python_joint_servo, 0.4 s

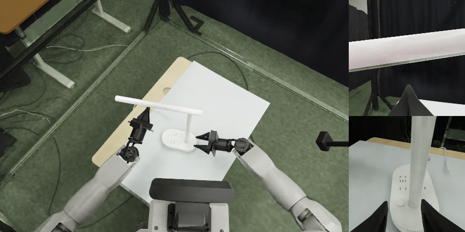R joints -17 -47 47 96 -34 1 41, 499 -63 102, 19 94 -29, 98 -20 -1, 40. L joints 0 43 -29 -114 31 -17 -18, 573 157 297, 89 -33 31, -34 -94 -1, 0. Camera 27 35 1374, 43 1 -90, 4 -100 1
right.servo_j([-0.298, -0.816, 0.817, 1.673, -0.597, 0.016, 0.721])
right.gripper.move(0.040)
left.servo_j([-0.004, 0.745, -0.500, -1.993, 0.534, -0.292, -0.316])
left.gripper.move(0.000)

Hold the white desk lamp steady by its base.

right.servo_j([-0.290, -0.842, 0.707, 1.738, -0.690, 0.019, 0.785])
right.gripper.move(0.068)
